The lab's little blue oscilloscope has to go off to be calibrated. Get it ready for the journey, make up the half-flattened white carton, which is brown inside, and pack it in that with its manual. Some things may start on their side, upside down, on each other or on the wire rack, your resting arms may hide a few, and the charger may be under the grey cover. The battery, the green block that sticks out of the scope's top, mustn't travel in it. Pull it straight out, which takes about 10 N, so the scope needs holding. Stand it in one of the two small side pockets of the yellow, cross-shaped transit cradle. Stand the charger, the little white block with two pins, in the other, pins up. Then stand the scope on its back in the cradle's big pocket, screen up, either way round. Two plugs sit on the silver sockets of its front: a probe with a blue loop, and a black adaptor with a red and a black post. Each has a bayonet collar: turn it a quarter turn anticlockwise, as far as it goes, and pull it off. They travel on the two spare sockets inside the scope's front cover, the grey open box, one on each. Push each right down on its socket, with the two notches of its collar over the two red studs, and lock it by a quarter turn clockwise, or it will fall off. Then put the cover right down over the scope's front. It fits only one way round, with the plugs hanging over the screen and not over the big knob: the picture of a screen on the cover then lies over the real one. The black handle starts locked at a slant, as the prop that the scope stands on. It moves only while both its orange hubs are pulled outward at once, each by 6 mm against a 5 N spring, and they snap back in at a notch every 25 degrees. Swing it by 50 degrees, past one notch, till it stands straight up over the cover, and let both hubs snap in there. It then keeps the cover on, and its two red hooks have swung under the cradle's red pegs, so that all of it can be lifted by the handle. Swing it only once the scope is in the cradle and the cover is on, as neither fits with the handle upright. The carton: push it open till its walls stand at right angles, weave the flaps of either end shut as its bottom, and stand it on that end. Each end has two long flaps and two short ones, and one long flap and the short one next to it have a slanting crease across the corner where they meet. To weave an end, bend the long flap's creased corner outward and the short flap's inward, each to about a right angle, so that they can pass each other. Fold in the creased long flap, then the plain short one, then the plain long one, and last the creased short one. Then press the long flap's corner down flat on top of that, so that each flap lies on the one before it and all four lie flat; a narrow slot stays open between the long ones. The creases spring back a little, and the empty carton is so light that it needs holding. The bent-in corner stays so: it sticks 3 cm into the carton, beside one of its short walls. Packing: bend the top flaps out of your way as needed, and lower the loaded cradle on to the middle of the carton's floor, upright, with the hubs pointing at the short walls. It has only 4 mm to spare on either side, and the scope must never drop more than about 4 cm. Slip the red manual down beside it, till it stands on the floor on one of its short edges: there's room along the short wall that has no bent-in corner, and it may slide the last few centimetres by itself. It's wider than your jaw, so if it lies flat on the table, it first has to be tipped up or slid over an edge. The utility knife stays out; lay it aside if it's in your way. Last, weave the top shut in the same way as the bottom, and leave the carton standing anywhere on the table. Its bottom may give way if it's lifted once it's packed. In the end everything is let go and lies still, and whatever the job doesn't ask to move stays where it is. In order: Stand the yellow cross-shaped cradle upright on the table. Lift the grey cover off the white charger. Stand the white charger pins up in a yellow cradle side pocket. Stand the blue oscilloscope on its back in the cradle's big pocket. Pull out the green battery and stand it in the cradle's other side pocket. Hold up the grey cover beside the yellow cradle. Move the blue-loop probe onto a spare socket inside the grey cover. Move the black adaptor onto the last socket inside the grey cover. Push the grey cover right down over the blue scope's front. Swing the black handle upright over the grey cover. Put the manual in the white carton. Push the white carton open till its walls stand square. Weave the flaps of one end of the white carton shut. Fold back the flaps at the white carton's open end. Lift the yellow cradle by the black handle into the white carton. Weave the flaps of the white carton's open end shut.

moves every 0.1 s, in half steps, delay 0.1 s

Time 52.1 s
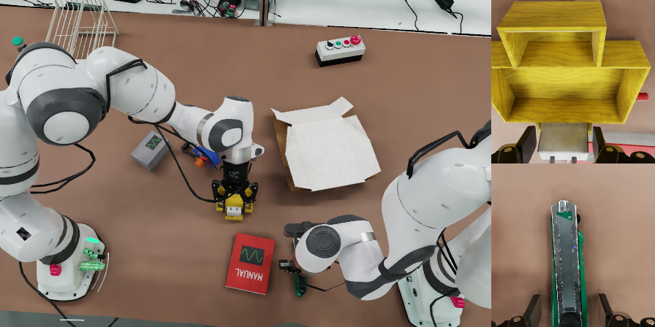C565 R541777295500600500600500501057e603616303 L492769337495578437600500493058e414632350

hold
hold
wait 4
R499460502502498501500 L499458511
R496418503 L500416520
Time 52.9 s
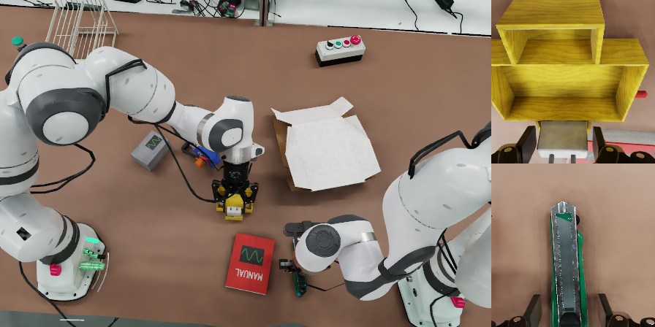C565 R541775295500600499600500501057e607614299 L492767337495578437600500493058e412630348

R494416517504488502500 L492406536497502492500
R489446519502478501500 L486436544496504485500
R488484521499484502500 L486482533495502487500
R485494528499484502500 L483488541494506484508
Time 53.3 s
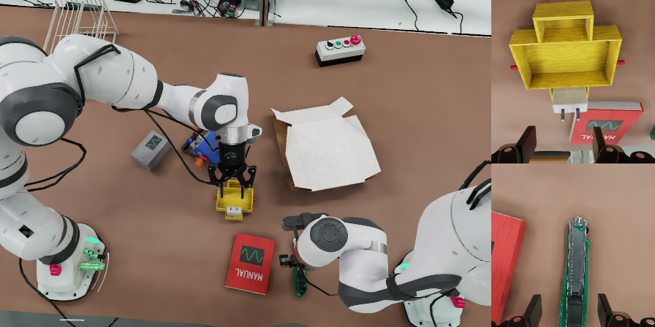C565 R539763300499600502599501512057e618610288 L490752346500577436599493492058e405625346

R481492526503474504500 L481482549495510478508
R480492528504478502500 L479484554494506480505
R480494533504478502500 L474490554494506480505
R477494534504472502500 L481492551494508475505
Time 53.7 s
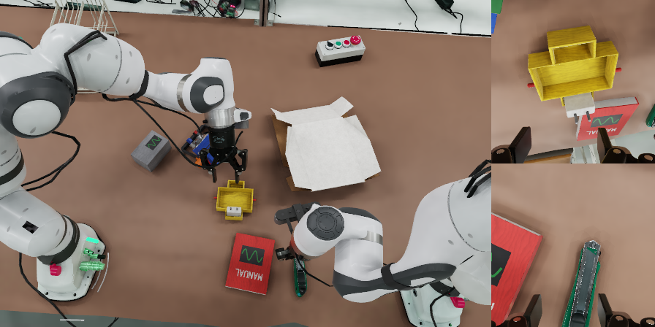C565 R537761304497600504596502527057e618610289 L486750354507574433597479487067e402624349

R478494532503478504500 L481492551494506480500
R480496533503478504494 L475494557494506480505
R478496532505472504494 L482498556497508474505
R481496531504478502500 L485500550495506478500
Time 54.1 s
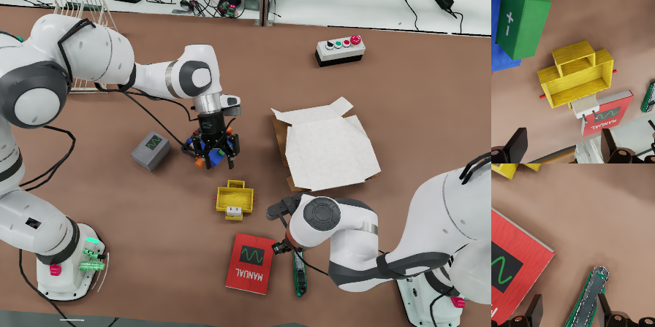C565 R533759311494600506590503544053e617611292 L482748365516570431592463483075e398625353

R481496531504478502500 L477500553495506478500
R477494531505472503500 L481502559497508474500
R478494532505478503500 L481502553497504479500
R480498533504478502500 L477504553497504479505
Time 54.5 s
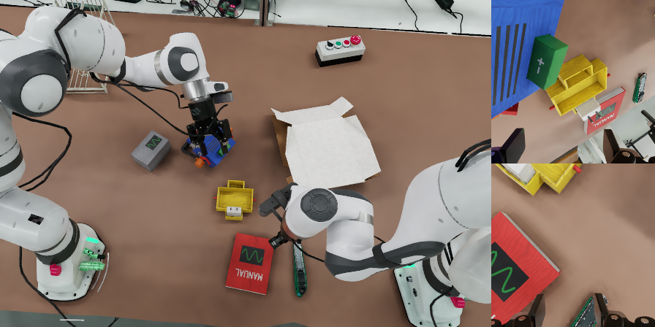C565 R529758318491599508579502561051e616611295 L476748378526564428582446481077e394628360

R477496534504472502500 L482504556499506473505
R480496533504478502500 L481502553500504478500
R481496531505478503500 L475506557497504479500
R478496532506474501500 L477516562503506475500
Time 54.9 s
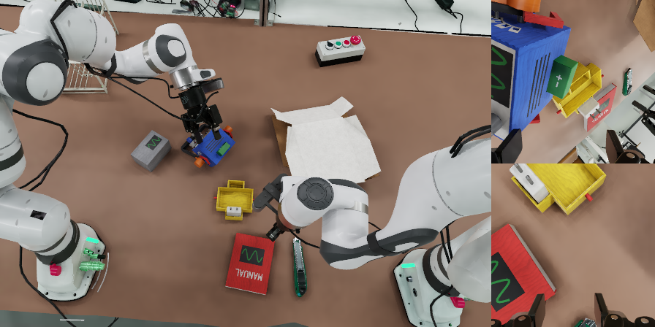C565 R525757324488599510567501575051e614611298 L472747389534559427571433479081e390633366

R481494531505478503500 L481512553500504478500
R480496533504478500495 L476514555500504478500
R478496532506474501495 L478512556500506476500
R478496532506478501500 L481514555501504478500
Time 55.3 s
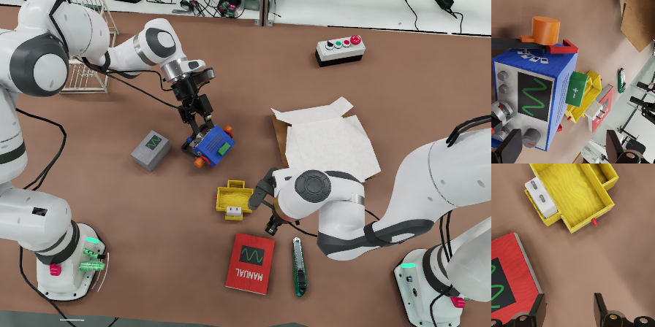C565 R522755329486598511554498584048e613612301 L468749399540553426559423477081e387638372

R482498533506478501500 L476518555501502478500
R479496534506474501500 L478518556503504475500
R479494530505478503500 L480516552501504478500
R476496537506474501500 L488522534500502482500
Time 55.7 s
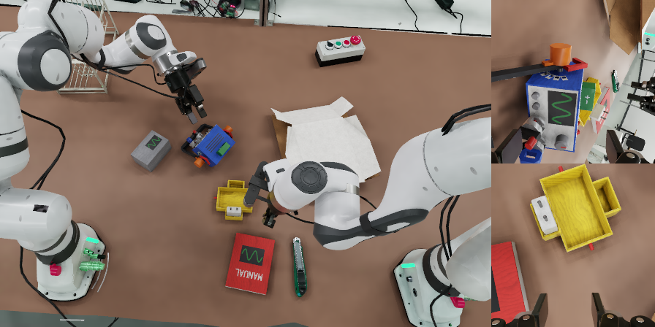C565 R518754336483598514539494592046e612613304 L464752410548547426545414474081e383646379

R474494541509468500500 L502526514501502485500
R470492550511466501500 L507518503502502492500
R472494551511464501500 L502510505
R471494546511464501500 L498500504
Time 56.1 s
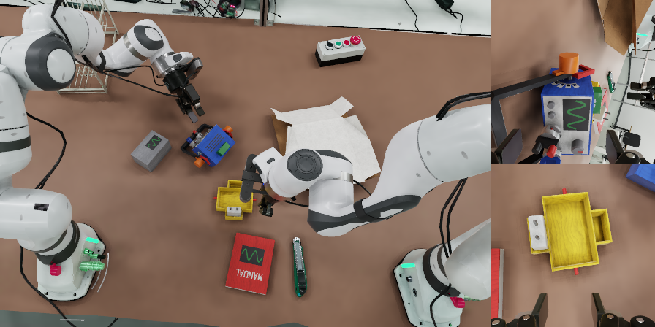C565 R513752345480597516516487598046e611614308 L463756413551543425537411474081e382652384

R471492548512466499500
R471492548513466500500 L498504499
R471494546512466499500
R471494546512466499500
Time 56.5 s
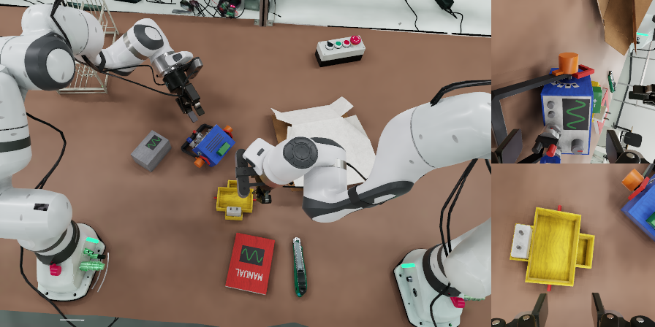C565 R507749354476595519490478597046e609616313 L463756413551543425537411474081e382652383

R470494550513466500500
R471494548514466498500
R473494547514466498500
R470492550514466498500
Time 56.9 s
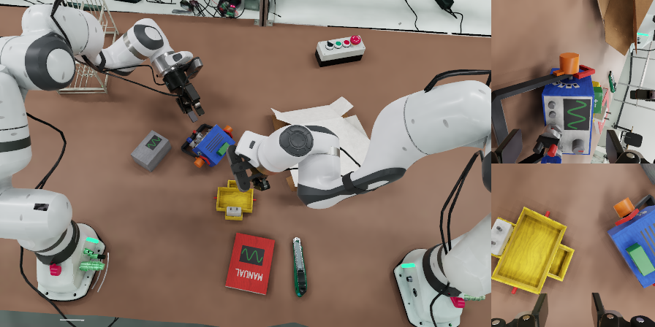C565 R502747364472593522465469589046e608618319 L463756413551543425537411473081e382652384

R471492548514468498500
R471496546514468498500
R471494546514468498500
R482498529507480499500
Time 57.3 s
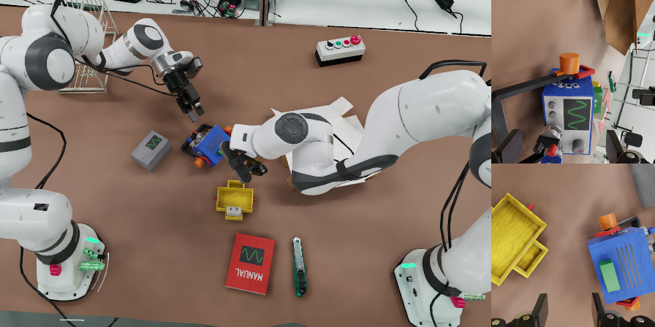C565 R496745374468591525442460571046e606621325 L463756413551543425537411473081e382652384

R484500525507484499500
R485500522508480497500
R481498526510482498500
R488502521505488498500
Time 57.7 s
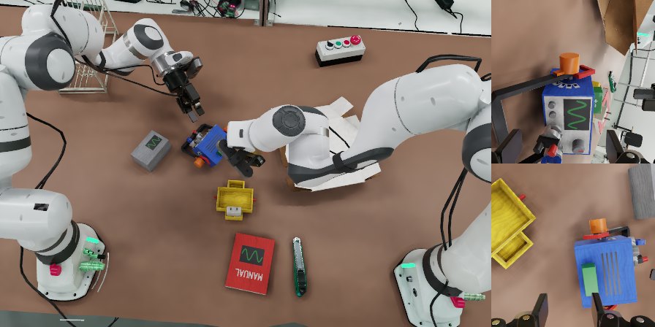C565 R493744379466590526433457561046e606623328 L463756413551543425537411473081e382652384

R490506513504492500500
R490508511503492499500
R489510515503494499500
R490510515503494499500
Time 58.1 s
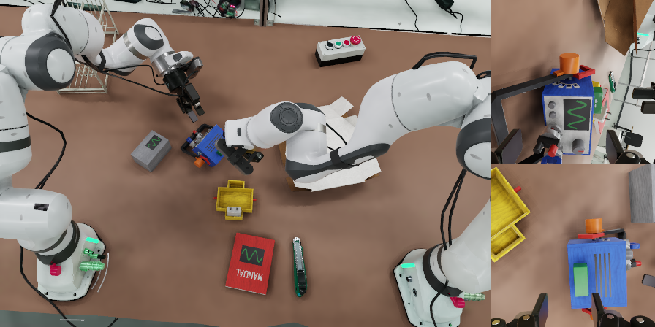C565 R491744381465590526430456557046e605625330 L463756413551543425537411473081e382652384

R491510514503494499500
R490510513503494499500
R490508511
R495506506
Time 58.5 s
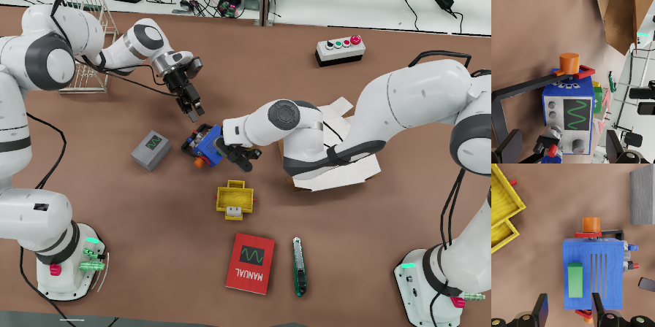C565 R490745384464590526428456553046e604626332 L463756413551543425537411473081e382652384

R499504502
R500504500
R501504503
hold
hold
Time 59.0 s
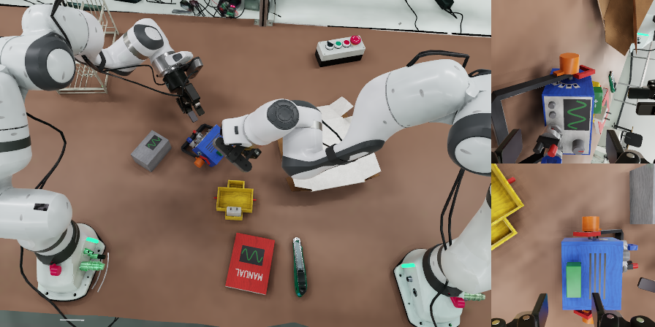C565 R490746384465590526427456553046e604627333 L463756413551543425537411473081e382652383

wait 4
L515512478
L530524459498502499500
L534526452
L527520466
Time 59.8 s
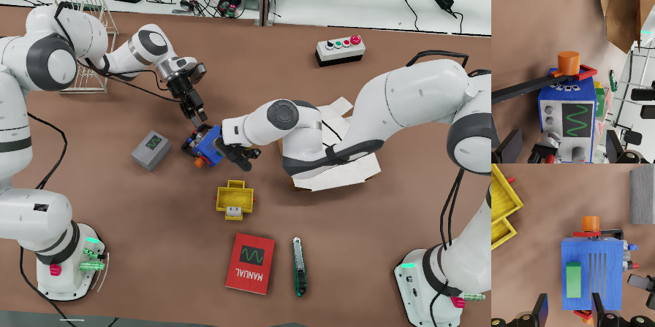C565 R489746384464590526428456553046e604627333 L467759408550543424537411474081e383652383

L516512476
L514510476
L513508477
L510504485
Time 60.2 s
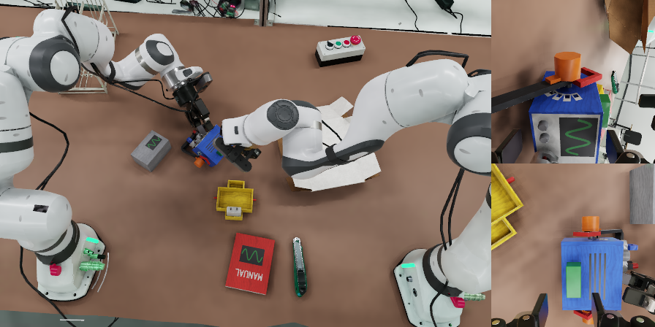C565 R489746384464590526428456553046e604627333 L471763403550542424536411474081e385652383

L505502489
L505504489
L508504488
L509504486
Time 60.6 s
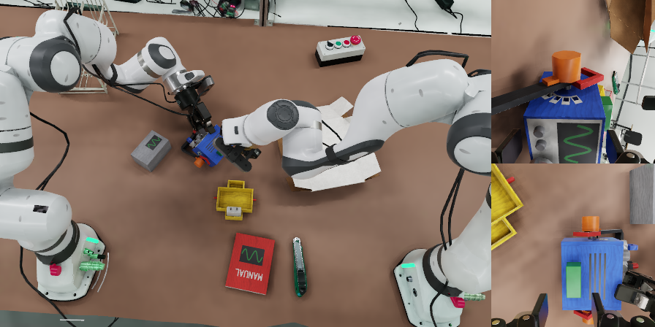C565 R489746384464590526428456553046e604627333 L472764400550542424536411474081e386652383

L509506486
L506506487
L504508491501500498460
L502508492501500498460
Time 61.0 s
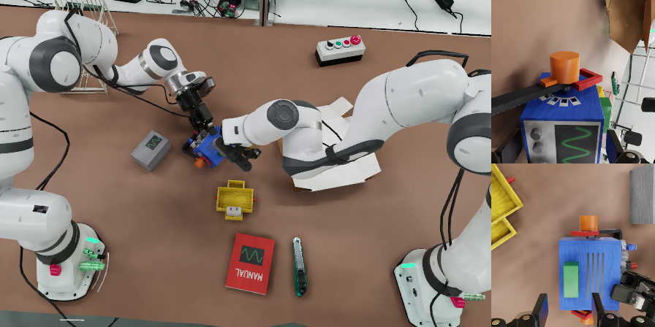C565 R489746384464590526428456553046e604627333 L473764399550543425536411474079e386652382

L502506492500500500460
L500506496502500501460
L499508497502500501460
L499508497502500501460
